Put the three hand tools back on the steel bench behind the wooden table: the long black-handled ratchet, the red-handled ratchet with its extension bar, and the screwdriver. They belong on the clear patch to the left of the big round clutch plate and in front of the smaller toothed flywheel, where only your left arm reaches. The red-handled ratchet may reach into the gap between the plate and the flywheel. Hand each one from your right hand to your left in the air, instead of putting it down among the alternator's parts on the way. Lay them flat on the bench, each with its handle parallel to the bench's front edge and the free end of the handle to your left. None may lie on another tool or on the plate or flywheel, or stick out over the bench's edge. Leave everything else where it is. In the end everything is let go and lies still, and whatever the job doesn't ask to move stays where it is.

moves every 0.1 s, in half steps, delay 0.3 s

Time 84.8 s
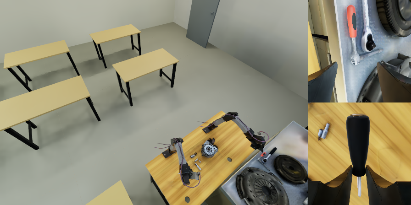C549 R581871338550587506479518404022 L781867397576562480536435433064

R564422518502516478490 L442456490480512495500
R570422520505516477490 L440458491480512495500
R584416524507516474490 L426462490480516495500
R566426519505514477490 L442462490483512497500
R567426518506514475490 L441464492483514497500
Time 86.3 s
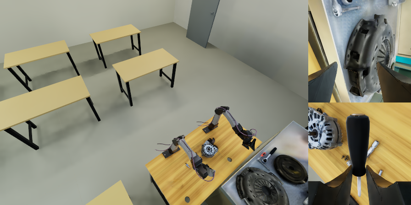C549 R620851351570570514468549419022 L752854393573548451519417447064

R567444525521504480490 L439474496486516501500
R564444525525504482490 L439474496485516502500
R570444527527504483490 L433478494486518503500
R584440531530502481490 L422478494486522503500
R560448528524500484490 L441480497487516502500
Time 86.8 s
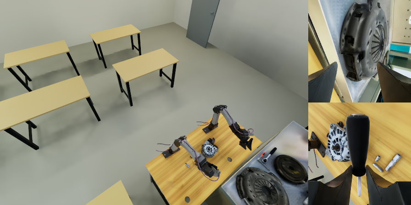C549 R634847356575562522468563429022 L742851392569544442515414451064

R559450527527500486490 L438480497486516503500
R567446525529500487490 L431482498488520504500
R578444529530498486490 L422480497487522506500
R580448538536496487490 L418478496487524506500
R578448541540496489490 L412482498489524507500
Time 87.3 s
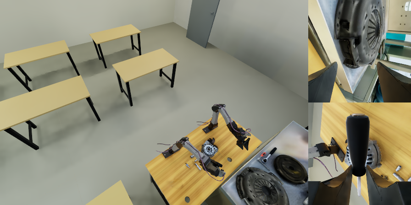C549 R647844360578554530470576442022 L732848391562542434511411455064

R569448537539498491490 L418488499491524506500
R561454549540496496490 L414490499492526509500
R558458559544494501490 L407492499494528510500
R545458549534494498490 L420494500495524509500
R531466557536492503490 L419494502495524509500
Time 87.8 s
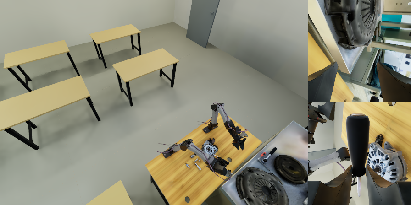C549 R663843366579544542472587460022 L718845390552539424508409459064

R520474564537490509490 L412496502495526511500
R513476555528492508490 L422496504496524510500
R509484550525490506490 L424496505498524511500
R506488539520492505490 L424496505498524511500
R503492533520494505490 L422494504498524511500
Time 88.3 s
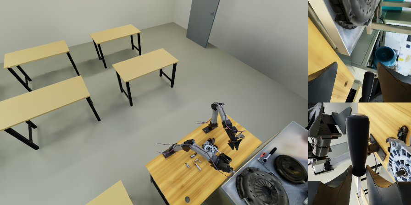C549 R671843378575538554467592480022 L703844388538540417506409459064

R501494524515494502490 L443488505495518509500
R499490516509496501490 L452486506496514507500
R498486508507496497490 L456484506496514507500
R497484505503496495490 L455484505496514507500
R497486505503496495490 L460480504494514506500
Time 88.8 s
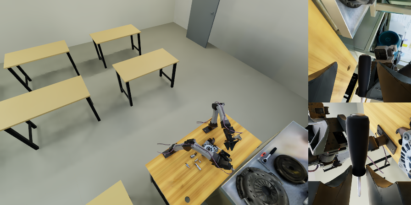C549 R673843384571536560461592490022 L691845388526543414505410457064

R498486503501496494490 L463478503494512506500
R498486503501496494490 L465478504494512506500
R498486503501496494490 L465478504494512506500
R498486503501496494490 L466478502494512506500
R498486503501496494490 L468478502494510506500
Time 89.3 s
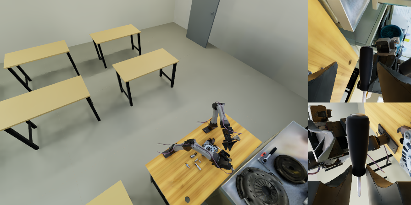C549 R673843385571536561461592491022 L686846388521544413505410456064

R498488503 L473478502492508505500
R499490502 L480476502493506503500
R500492500 L482478503493506503500
R500494500 L485478502493506503500
R500494500 L485478502493506503500
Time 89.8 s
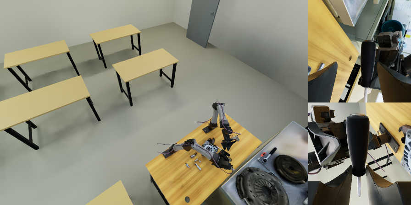C549 R673843385570535562462592492022 L683846388518544412504410456064

R500494500 L485478502493506503500
R500494500 L485478502493506503500
R500494500 L485478502493506503500
R500494500 L485478502493506503500
R500494500 L485478502493506503500
R500494500 L485478502493506503500
R500496500 L487478502493504503500
R500496500 L492478502494502501500
R500496500 L496482502
R498496499 L499484502
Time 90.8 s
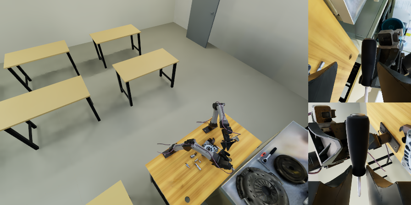C549 R673842385570534562463592492022 L682846388516544412504410456064

R498496499 L499486502
R500496500 L499486502
R500496500 L499486502
R500496500 L499486502
R500496500 L499486502
R498496499 L499488502
R500496500 L500494500
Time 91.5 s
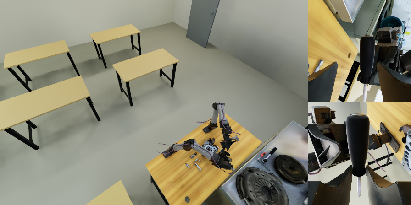C549 R673842385570534562463592492022 L681845388515543411504410457064

R500496500
R500496500
R500496500
R500496500 L504510482
R498496499 L507518466499500497500
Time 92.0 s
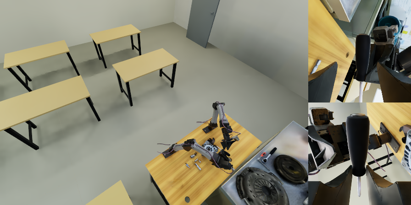C549 R673842385570534562463592492022 L681842388515542410504409458064

R500496500 L508524456
R500496500 L507530469
R500496500 L507524474
R500496500 L510516476
R500496500 L511518474
R500496500 L512522477
R500496500 L512520477501500494500
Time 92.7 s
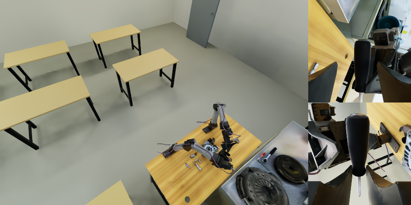C549 R673842385570534562463592491022 L681844383515541410504409459064

R500496500 L512518477
R500496500 L514520478503498495500
R500496500 L513520482505498496500
L513516487
R500496500 L513512490
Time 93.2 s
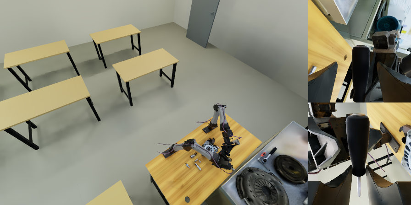C549 R673842385570534562463593491022 L681846379515540410504408460064

L512512491
L512512491
L511512493
L511512493
L511512493
L511512493
L511512493
L509512494
L505508496
